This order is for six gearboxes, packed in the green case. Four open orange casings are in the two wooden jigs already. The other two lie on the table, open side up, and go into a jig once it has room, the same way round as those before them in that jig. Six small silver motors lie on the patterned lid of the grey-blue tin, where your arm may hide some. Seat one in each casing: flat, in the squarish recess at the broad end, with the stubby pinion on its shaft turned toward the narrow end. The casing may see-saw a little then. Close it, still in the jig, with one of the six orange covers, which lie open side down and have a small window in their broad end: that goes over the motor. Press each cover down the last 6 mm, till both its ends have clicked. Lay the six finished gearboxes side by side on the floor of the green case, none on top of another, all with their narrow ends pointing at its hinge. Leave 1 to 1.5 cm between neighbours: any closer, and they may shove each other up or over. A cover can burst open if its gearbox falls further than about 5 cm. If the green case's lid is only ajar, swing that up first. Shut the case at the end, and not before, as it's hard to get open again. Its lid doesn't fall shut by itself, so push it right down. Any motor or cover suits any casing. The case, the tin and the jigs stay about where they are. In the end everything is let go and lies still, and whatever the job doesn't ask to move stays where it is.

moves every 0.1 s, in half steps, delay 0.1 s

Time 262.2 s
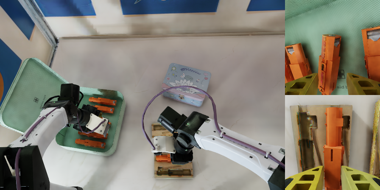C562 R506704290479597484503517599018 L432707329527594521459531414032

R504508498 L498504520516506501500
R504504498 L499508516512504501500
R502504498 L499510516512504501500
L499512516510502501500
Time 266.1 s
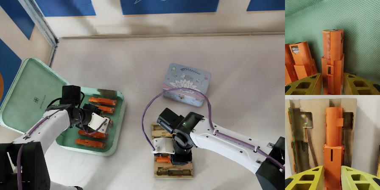C562 R507709289481596481503520598018 L432710332527592528462537415024

R500512502500500498490 L488486481477468516500
R494504504502500502490 L486484479473466518500
R494506504 L482484481475468518500
R496506506 L479488484475468518500
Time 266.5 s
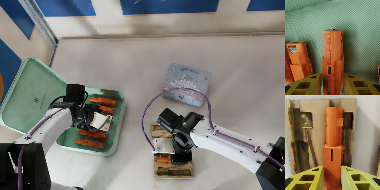C562 R507709289481596481503520598018 L433709331520595523471528409024

R496506506 L481492485481476516500
R496506504 L483496489485482513500
R494506504 L487496491489488511500
R494506504 L488494495493492509500
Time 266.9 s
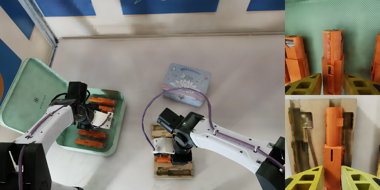C562 R507709289481596481503520598018 L432708329515597519477522405024

R496506506 L490494499493494509500
R496506506 L490492501495494508500
R496506506 L492494501495496506500
R494506504 L496498496496496504500
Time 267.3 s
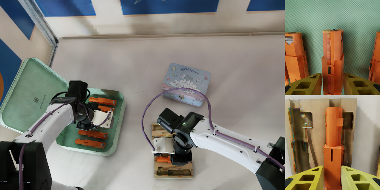C562 R507709289481596481503520598018 L431707330512598518478520404024

R494506504 L498502494
R494506504
R496506506
R496506506
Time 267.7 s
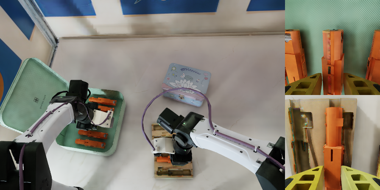C562 R507709289481596481503520598018 L430708329511598516480518404024

R496506506
R496502504 L500500500486500501500
R496500504 L498500498474500502500
R496500504502500500514 L496500494454500504500
R496500506502500500514 L495500484440498507500
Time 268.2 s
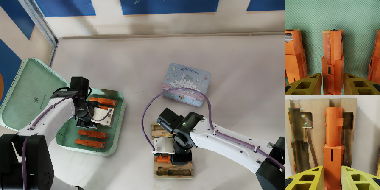C562 R507709289481596481503520598020 L430708331510599507479509403024

R496498506502500500511 L494500470428498508500
R496496506 L490498457421496510500
R498482504 L492496445429498510500
R500468502500500500500 L493494438437498509500
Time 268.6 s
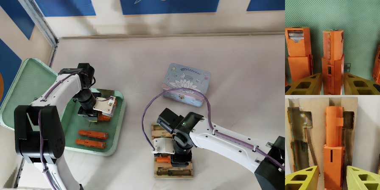C562 R507709289482596481503520598031 L430709334506597475482476405024

R502444502500502498515 L493496440450500506500
R504420502500502498515 L496496448458500505500
R520422502502510496508 L497498458470500502500
R538432501504520494500 L497500464478500502500
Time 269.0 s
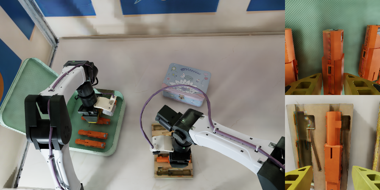C562 R506704290482596480503521598045 L430709331504592462483463409024

R579434510509544487500 L497498468484502501500
R610430523515566485500 L498498470486502501500
R649428532520590480500 L498498470486502501500
R667428535522602478500 L498498470486502501500
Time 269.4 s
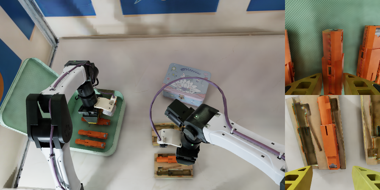C562 R518696293481598489529516594045 L429710330504592461483462409024

R675428536522610480500 L498498470486502501512
R677430536525614484500 L498498470486502501512
R677436534525614490500 L498500472488500501507
R675438530526612494500 L498502480490500501500
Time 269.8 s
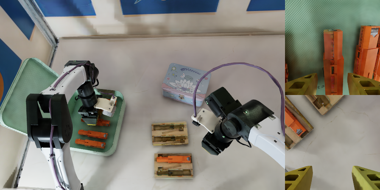C562 R543685300485598510577505564045 L429709329504591459483460410035

R652444524524598498500 L497500486492500501500
R632450519522586500500 L497498492
R591464509516560499500 L498492500
R560472503512540499500 L498486506
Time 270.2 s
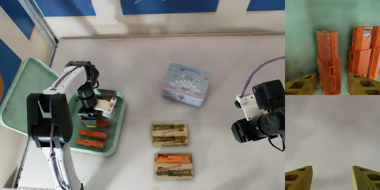C562 R564679305492597525598503522045 L429709327503589455483456412035

R532478499510522497500 L499480512
R522480498510512495500 L498474520506500500500
R516480499510508495500 L500470522514500497500
R516478499510508495500 L502470520522500494500
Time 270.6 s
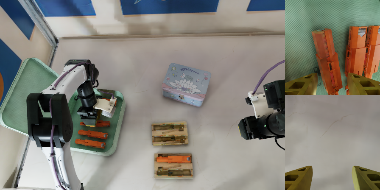C562 R565679305492597525599504516045 L429707327503589454483456412035

R516480497510508495500 L509472513541500487500
R516480497510506495500 L517470507561500479500
R514482499508506495500 L525470514578500474500
R510490499504504496500 L533472535590500469500
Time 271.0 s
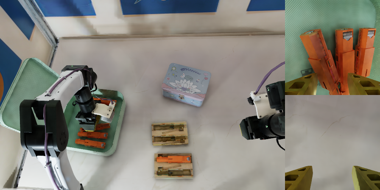C562 R567676305494596529599502514045 L430705320506594465482467407035

R506498500 L536482551590502467500
L535484559586502469500
L530482570568502474500
L522476574553502480500
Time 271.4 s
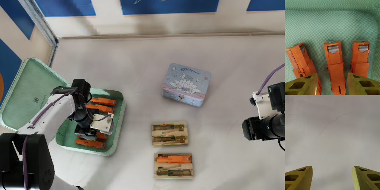C562 R567676304496596528599501512045 L433705316515599492480495402035

L518476573541502485500
L513478559533502487500
L512478551529502490500
L510478547527502490500
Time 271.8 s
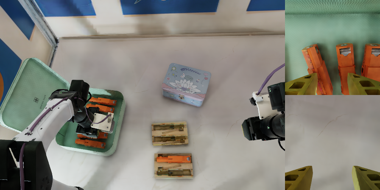C562 R567676304496596528599501512045 L434705320518598499480502402035

L507478542525502490500
L505482534519502492500
L504490522514502497500
L503496512506500500500
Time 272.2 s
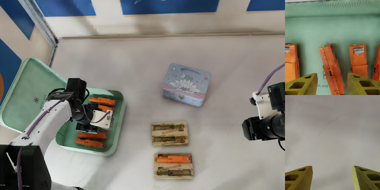C562 R567676304496596528599501512045 L435702324522597508480512403035

L500500506
hold
hold
hold
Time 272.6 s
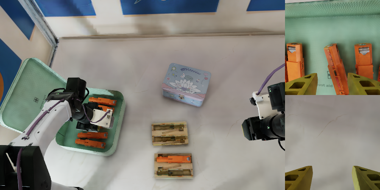C562 R567676304496596528599501512045 L435702325522597509480514403036

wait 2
L498500502500478500509
L496500504500454500509
L494500504500450500505
L492500505500454502500
L493502507500470504500
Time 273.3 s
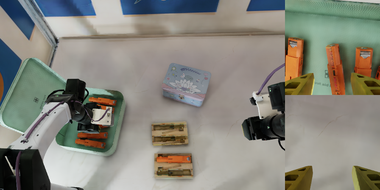C562 R567676304496596528599501512045 L435702325522597513499513401043

L492504505500480506500
L494508504500488506500
L494512502500492506500
L494516502500494506500
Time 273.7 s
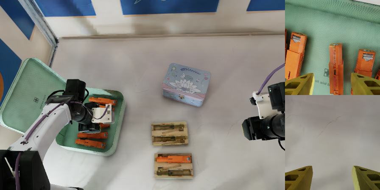C562 R567676304496596528599501512045 L435702326521597514504513401043

L494518500500496506500
L494520502500496506500
L494520502498496506500
L494522504498496506500
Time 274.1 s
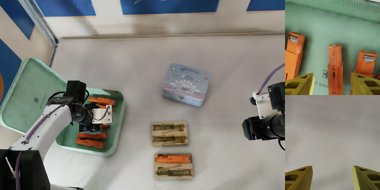C562 R567676304496596528599501512045 L435704326521597514504514401043

L494524502498496506500
L494526500496496506500
L494528498496496506500
L494524500496496506500
